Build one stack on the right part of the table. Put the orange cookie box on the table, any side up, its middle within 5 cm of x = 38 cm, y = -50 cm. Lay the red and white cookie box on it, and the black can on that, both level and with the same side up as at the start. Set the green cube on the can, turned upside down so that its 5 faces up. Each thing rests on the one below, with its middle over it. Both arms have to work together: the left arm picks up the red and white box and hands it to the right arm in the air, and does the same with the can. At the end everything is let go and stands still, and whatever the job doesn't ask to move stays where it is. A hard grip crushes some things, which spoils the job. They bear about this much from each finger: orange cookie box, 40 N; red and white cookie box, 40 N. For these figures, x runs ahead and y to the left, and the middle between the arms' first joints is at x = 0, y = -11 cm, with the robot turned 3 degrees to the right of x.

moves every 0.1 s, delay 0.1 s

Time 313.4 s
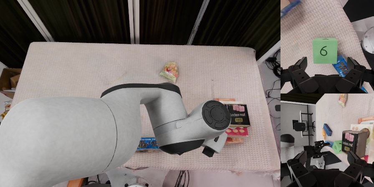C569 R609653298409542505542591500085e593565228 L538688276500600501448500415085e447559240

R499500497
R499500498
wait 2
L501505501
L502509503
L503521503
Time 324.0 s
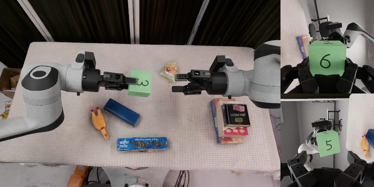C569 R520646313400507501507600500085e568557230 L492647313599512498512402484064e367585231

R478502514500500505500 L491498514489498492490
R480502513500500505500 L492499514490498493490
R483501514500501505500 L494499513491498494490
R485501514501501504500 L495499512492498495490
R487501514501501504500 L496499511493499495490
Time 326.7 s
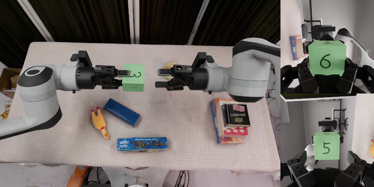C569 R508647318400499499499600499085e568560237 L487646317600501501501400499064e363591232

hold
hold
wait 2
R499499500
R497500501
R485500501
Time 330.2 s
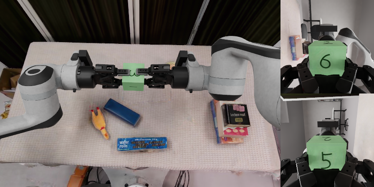C569 R492647319400500500500600500064e564559238 L487647318600500500500400500064e363592233

R498500496
R498500496
R498500496
R498500496
R498500496
R498500497
R498500497
R498500497
R498500497
R498500497
R498500498 L500500500500500501521
R498500498 L500500501500500501521
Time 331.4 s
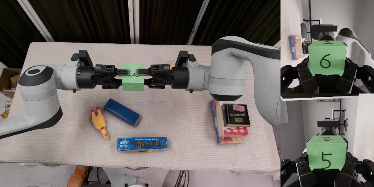C569 R492647319400500500500600500064e563559237 L487647318600499500499400500064e363592233

R498500498 L500500501500500501521
L500500501500499501515
R507500504 L499500501500499501506
R510500507 L498500502
R510501506 L498500502
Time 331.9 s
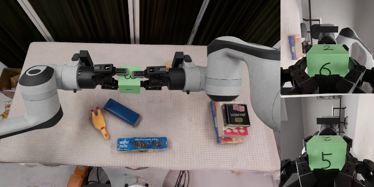C569 R489646317400501498501600500064e562559237 L488646317600499500499400500085e363592233

R508501505 L498500502
R505501504 L498500502
R504501503 L498500502
R504501503 L498501502
R504501503 L498500501
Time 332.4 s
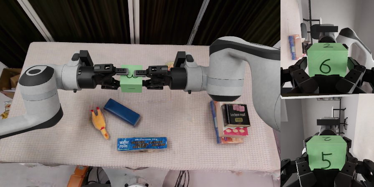C569 R491646318400501499501600500064e563559236 L488647318600500500500400500085e363592233

R514501503 L483500501
R524501502 L468500500
R532500501 L454500500
R537498501 L445500498
R541498497500502495490 L443502497
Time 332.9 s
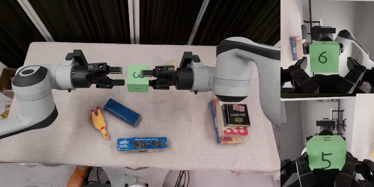C569 R496648318400502500502600500064e564559236 L483646319600500502500400500085e362592230

R544499494501504488490 L444503497
R532497493501503489490 L460503497
R532496489501504484490 L461502497500503501500
R533499486500505480490 L460502497500503501500
R526500487500504483490 L467502497499503501500
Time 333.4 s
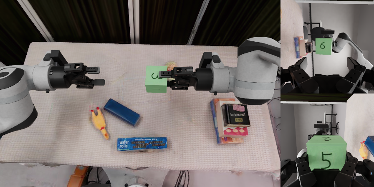C569 R513649318401514505514599502064e565556230 L464646318600499503499400499085e361589220

R531499486500505481490 L476502498499503501500
R536501485500506479490 L486502497499503501500
R529501487499505482490 L493502496500503501500
R532501487499505481490 L495502496500503501500
R536502486499504479490 L495502496500503500500
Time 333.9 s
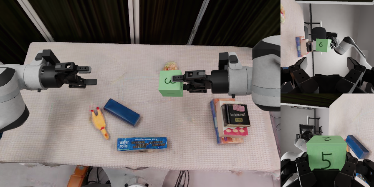C569 R524650315407534510534594502064e559552219 L458646319600500503500400500085e361588218

R528502488499503483490 L495502496500503500500
R532501488500504481490 L495502496500503500500
R536502487499504479490 L495502497
R529502489499503483490 L495502497
R533501488499503482490 L495502498
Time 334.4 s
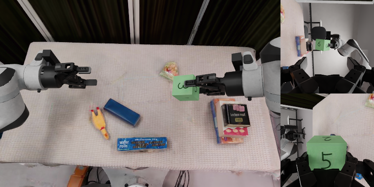C569 R537651312418555514556583501064e554550210 L458646318600499502499400500085e361588218

R537502487499503479490 L496502499
R530502489499503483490 L496502499
R533501489498503482490 L496502499
R536502488498502480490 L496502499
R530502490498502483490 L496502499
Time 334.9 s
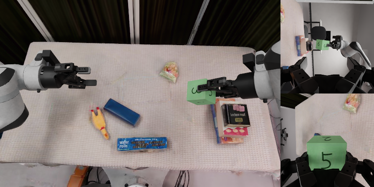C569 R551652309434574515575566499064e549549203 L458646318600499502499400500085e361588218

R533502490497502482490 L497501500
R537503489497502479490
R529503491497501483490
R532503490497501482490
R535504489496501479490
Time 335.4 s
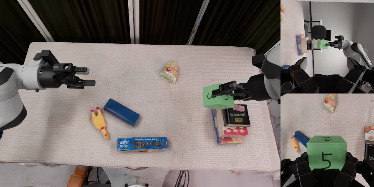C569 R565653305453587512588548498064e546549199 L457646318600500501500400500085e361587218

R529503492497501483490
R531503491496501481490
R536503490495500479490
R529503492496501483490
R532504492495500482490
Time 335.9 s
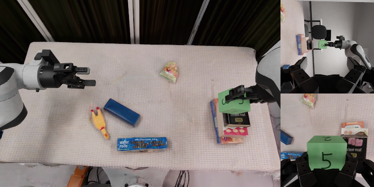C569 R576655302472596508596528497064e544550197 L457646318600500500500400500085e362587219

R536505491494500480490
R529504493496500483490
R522514496497501488490
R516523497498501491490
R514529497498501493490
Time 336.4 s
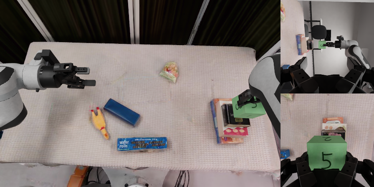C569 R589657299494600501600506498064e543550198 L457646318600500500500400500085e362587219

R512529499498501494490
R507527501499501497490
R504523504
R501519505
R501516505
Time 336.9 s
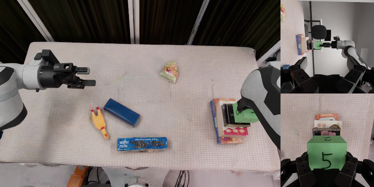C569 R592664297499600499600501498064e545550201 L457646318600500500500400500085e362587219

R500514504
R500512504
R500511504
R500511504
R500510504
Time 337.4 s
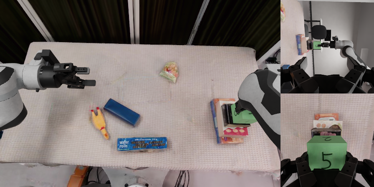C569 R592669297499600499600501498064e547550203 L457646318600500500500400500085e362587219

R500510504
R500508504
R500507504
R500505504
R500505504
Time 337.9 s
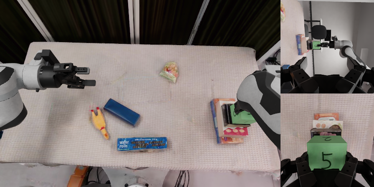C569 R592670297498600499600501498064e548549204 L457646318600500500500400500085e362587219

R500504504
R500504504
R500504504
R500504504
R500504504
R500504503
R500503502
R500502501
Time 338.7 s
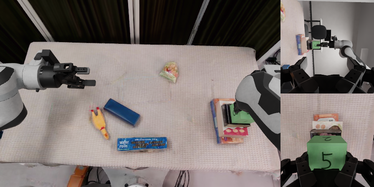C569 R592671298499600500600501497064e548550205 L457646318600500500500400500085e362587219

hold
hold
R500501500500500500522
R500501500500500500522
R500501500500500500522
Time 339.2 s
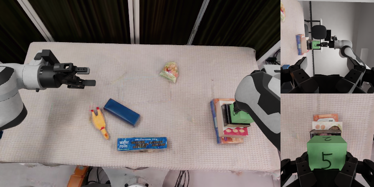C569 R592671298500600500600500497067e548550205 L457646318600500500500400500085e362587219

R500501500500500500516
R500500500500500500507
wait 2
R500498499
R500498499
R500498499
R500498499
R500498499
R500484499
R500470500
R500457499
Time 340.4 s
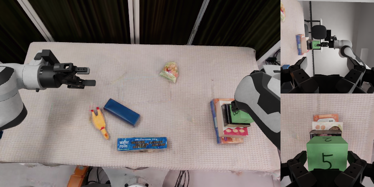C569 R593671298500600500600500497085e548550205 L457646318600500500500400500085e362587219

R500447498
R499443497
R498443496
R496445496
R495447496
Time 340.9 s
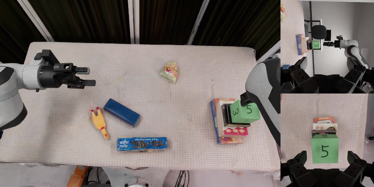C569 R594655299502600500600498496085e543550199 L457646318600500500500400500085e362587219

R494461497499499503500
R493475497499498503500
R492487497499498503500
R492493497499498504500
R492495497499498504500
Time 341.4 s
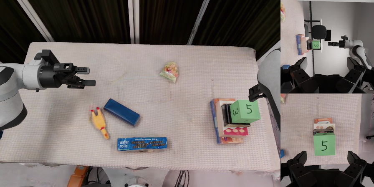C569 R594645299503600501600497495085e540550195 L457646318600500500500400500085e362587219

R493495497499498504500
R493495497499498504500
R492495497499498503500
R492495497499498503500
R492495497499498503500
R493495497499498503500
R493495497499498503500
R494494498499498503500
R495494498499498503500
R495494499499498503500
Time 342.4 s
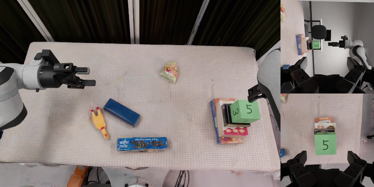C569 R594645299502600500600498495085e540550195 L457646318600500500500400500085e362587219

R496494499500498503500
R496495499
R496495499
R496495499
R495495499
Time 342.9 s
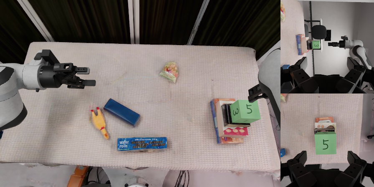C569 R594645298502600500600498495085e540550195 L457646318600500500500400500085e362587219

R495495500
R495495500
R496496500
R496496500
R496496500
R496496500
R496496500
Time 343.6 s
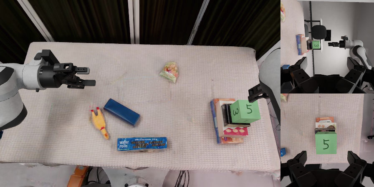C569 R593645298501600500600499496085e541550195 L457646318600500500500400500085e362587219

R497497500
R497498500
R498499500
hold
hold
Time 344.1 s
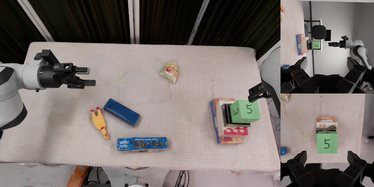C569 R593644298500600500600500497085e541550194 L457646318600500500500400500085e362587219

hold
hold
hold
hold
hold
hold
